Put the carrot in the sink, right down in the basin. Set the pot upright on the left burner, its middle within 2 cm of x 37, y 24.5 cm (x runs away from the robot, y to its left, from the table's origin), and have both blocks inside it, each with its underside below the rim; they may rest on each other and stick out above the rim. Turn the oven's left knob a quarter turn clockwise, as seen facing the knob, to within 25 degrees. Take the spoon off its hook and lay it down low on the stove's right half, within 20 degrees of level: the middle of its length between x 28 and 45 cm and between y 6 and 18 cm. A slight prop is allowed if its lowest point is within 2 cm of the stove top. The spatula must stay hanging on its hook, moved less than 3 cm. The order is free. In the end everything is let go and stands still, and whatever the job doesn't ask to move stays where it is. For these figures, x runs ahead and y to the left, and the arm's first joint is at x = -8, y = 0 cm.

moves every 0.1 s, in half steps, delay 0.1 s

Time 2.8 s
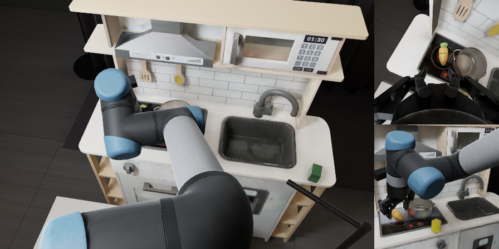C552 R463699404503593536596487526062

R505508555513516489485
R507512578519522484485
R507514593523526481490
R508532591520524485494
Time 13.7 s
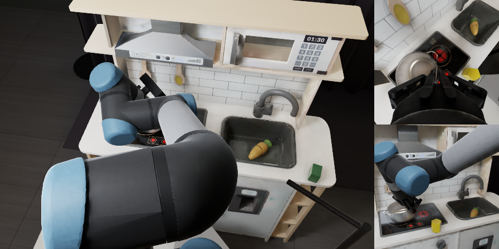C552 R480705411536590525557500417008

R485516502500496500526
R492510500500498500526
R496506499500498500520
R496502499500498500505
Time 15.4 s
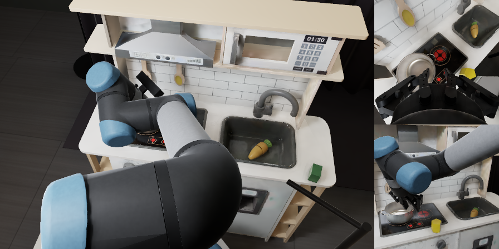C552 R482700408536589528561500421050

R689502439509482490500
R709506434511482488500
R718510430512480486500
R724512432510480486500
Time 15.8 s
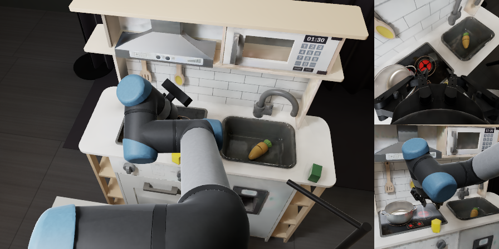C552 R502700402537587533566501425050

R726512432510480486500
R726512430510480486500
R725512430510480486500
R722510423512478485500
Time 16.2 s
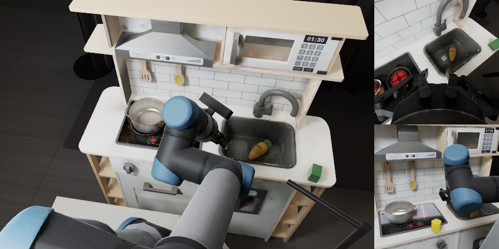C552 R529702394537584540573500431050

R722506416514478485500
R718502407519478484500
R716498400521478483500
R713496394523476483500
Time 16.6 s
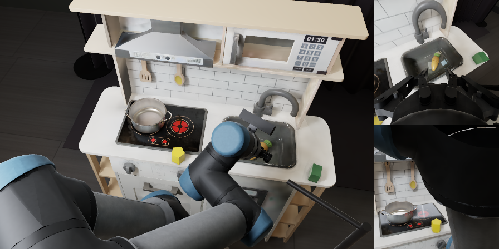C552 R556703385537580548579500439050

R710494389525476482500
R690492394525478484500
R672492400524482486500
R625492425519488490500
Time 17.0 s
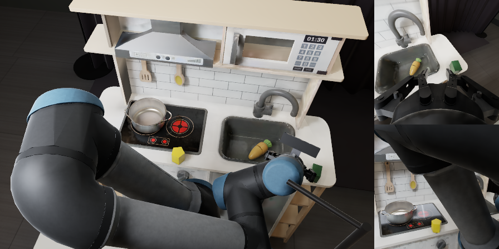C552 R580703373536573559585500447050

R581494449512494493500
R547496469507496496500
R523496483
R513498491
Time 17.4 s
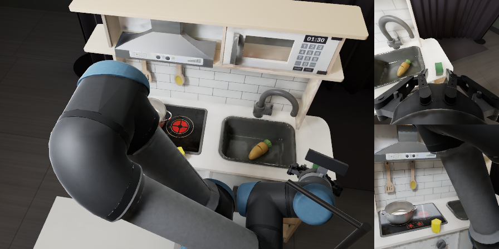C552 R592702366536567564587500451050

R508498494
R505498495
hold
hold
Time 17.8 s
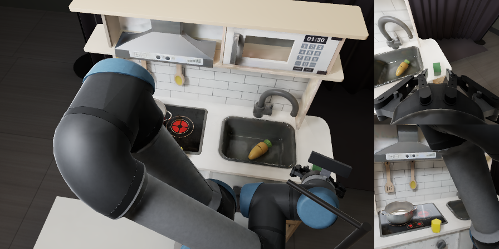C552 R593702365536567565587500451050

hold
hold
hold
R508520518
R520540536500496500500
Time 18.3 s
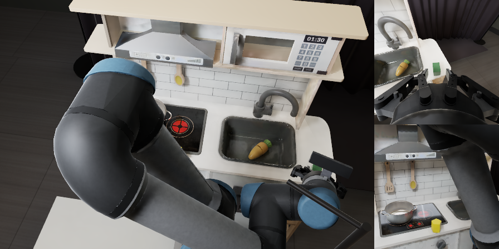C552 R593702364536567565587500451050

R524552550
R527560556
R521550549
R515538537
